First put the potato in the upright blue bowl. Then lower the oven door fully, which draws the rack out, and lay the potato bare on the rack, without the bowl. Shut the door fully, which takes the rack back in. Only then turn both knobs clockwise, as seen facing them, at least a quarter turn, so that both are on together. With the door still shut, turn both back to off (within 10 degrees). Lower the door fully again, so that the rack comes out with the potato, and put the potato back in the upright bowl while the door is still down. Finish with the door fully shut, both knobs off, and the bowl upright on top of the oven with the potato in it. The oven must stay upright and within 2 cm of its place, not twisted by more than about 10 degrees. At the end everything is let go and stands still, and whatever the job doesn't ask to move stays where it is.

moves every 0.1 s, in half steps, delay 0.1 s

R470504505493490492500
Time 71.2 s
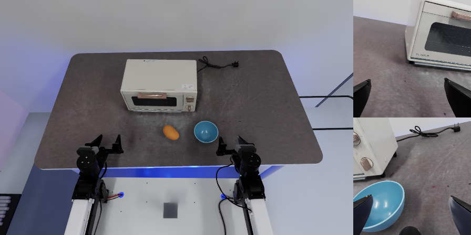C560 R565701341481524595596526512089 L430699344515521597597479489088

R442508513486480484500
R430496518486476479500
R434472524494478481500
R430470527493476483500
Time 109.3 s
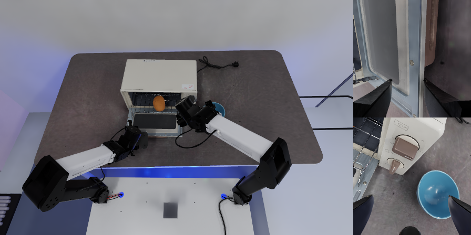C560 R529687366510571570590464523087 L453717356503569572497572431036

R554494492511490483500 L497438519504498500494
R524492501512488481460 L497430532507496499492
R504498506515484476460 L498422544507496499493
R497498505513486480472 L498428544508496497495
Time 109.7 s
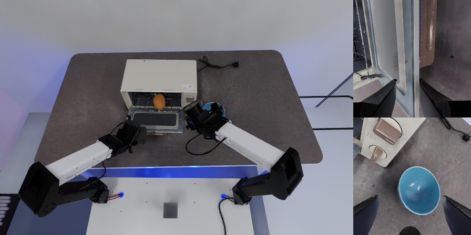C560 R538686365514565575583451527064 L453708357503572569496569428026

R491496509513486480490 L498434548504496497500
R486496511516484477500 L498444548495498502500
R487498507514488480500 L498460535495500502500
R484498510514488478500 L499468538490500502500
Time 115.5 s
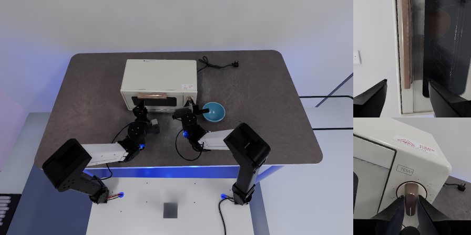C560 R523690384504512599598478499016 L466682375504503600500600497050

R501498503503510596490
R501498503502506557525
R503500504501504525525
R502498501501502507518
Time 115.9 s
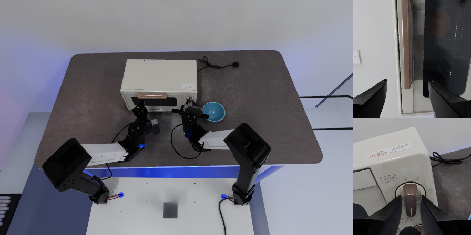C560 R522690385503512599595529493036 L466682375504503600500600497050

hold
hold
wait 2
R500512478496500494500
R500524457491498486500
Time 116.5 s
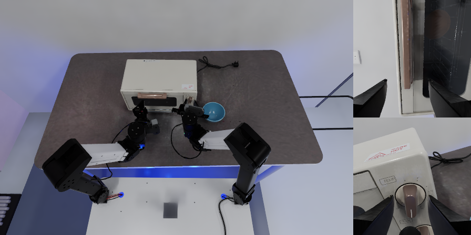C560 R522690384503513599595529493039 L466682375504503600500600497050

R501542467487496478500
R505554489483496471500
R505562498482494469500
R504560500481494470500
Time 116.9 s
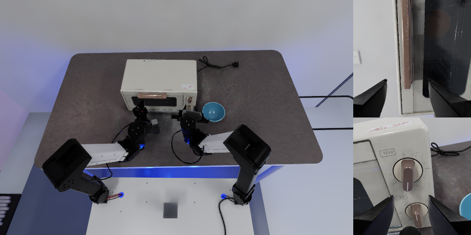C560 R522698379503521598599515494039 L466682375504503600500600497050

R503546499487494478500
R503532508490496484495
R501522516495498488495
R501518516496498491500
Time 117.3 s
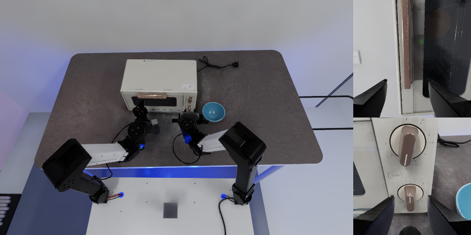C560 R523705380503526596600505495037 L466682375504503600500600497050

R500516513495498493500
R500512513496498494500
R501512512496498494500
R502514510496498494500
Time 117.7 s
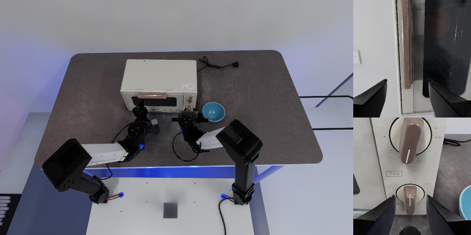C560 R523707383504528596600501496035 L466682375504503600500600497050

R501512512
R501510507
R501504503500500500472
R499502502500500500472
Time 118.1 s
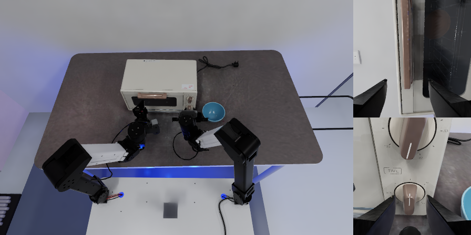C560 R523709384504529595600499496029 L466682375504503600500600497050

R499500502500498500485
R504500502500500500493
R502500501500500500493
R502502501500500500493
